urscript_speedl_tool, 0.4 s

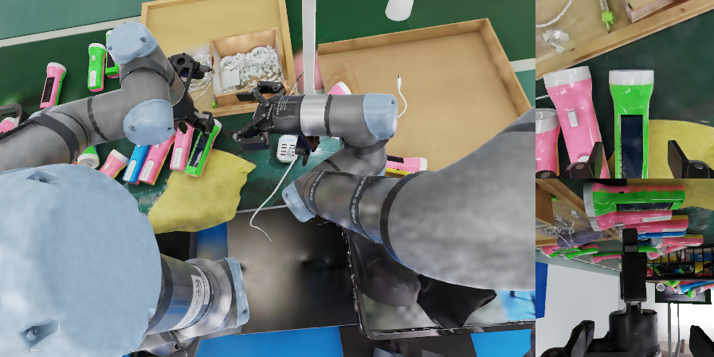R -147 564 394, -93 26 26, -27 0 -96, 88. L -267 681 433, 2 100 6, 96 0 -29, 59. Camera 776, -11 91 39, 99 12 0

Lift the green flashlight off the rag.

speedl(in_tool([0.000, 0.000, 0.000, 0.00, 0.00, 0.00]), a=5) # right
rq_move(0) # right
speedl(in_tool([-0.001, 0.003, 0.086, 0.00, 0.00, 0.00]), a=5) # left
rq_move(101) # left
